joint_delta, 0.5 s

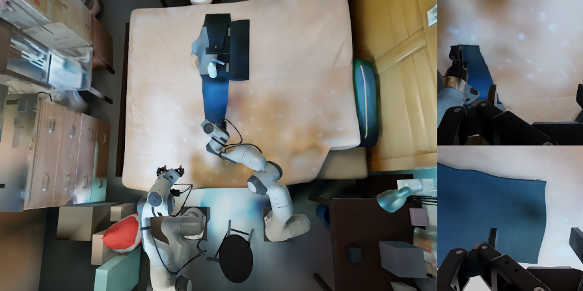R joints 17 59 29 -71 -37 126 -33, 628 146 37, 11 -1 -99, -99 2 -11, 80. L joints 1 -64 8 -161 5 127 8, 353 355 405, 50 1 -86, 4 100 4, 88. Camera 264 -26 1721, 16 8 -98, 0 -100 -8

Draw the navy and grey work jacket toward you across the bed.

R508542497548508488481499
